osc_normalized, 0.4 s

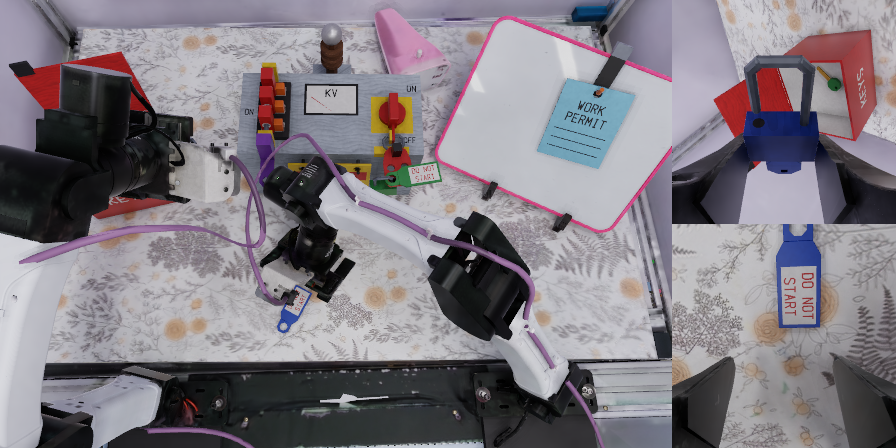R 199 60 49, -53 24 -82, 50 86 -8, 72. L 320 257 325, 55 -15 -82, -82 12 -57, 42. Camera 22 27 893, 31 -1 -95, -3 -100 0

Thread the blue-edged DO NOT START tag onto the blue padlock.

[0.001, 0.006, -0.032, 0.001, 0.001, -0.003, -0.64, 0.000, 0.000, 0.000, 0.000, 0.000, 0.000, 0.32]
